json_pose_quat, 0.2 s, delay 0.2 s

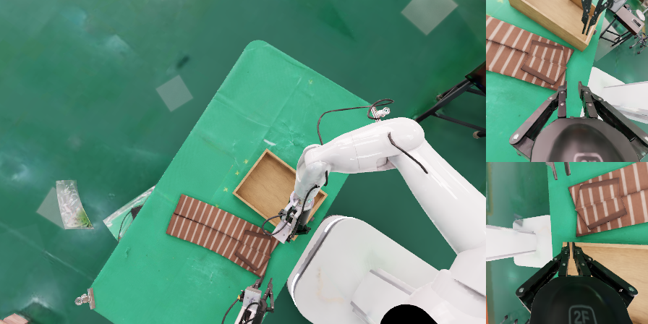R 233 -38 70, -25 45 -86, 96 -2 -29, 6. L 216 142 72, -1 -66 -75, -90 -33 30, 26. Camera 443 -52 1244, 6 -9 -99, -83 -55 0
{"right": {"position": [0.233, -0.038, 0.070], "rotation": [0.260, -0.712, -0.650, -0.060], "gripper": 0.006}, "left": {"position": [0.216, 0.142, 0.072], "rotation": [0.300, 0.795, -0.495, 0.181], "gripper": 0.026}}

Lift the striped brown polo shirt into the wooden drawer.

{"right": {"position": [0.240, -0.011, 0.066], "rotation": [0.297, -0.706, -0.622, -0.161], "gripper": 0.017}, "left": {"position": [0.221, 0.135, 0.067], "rotation": [0.291, 0.779, -0.503, 0.233]}}
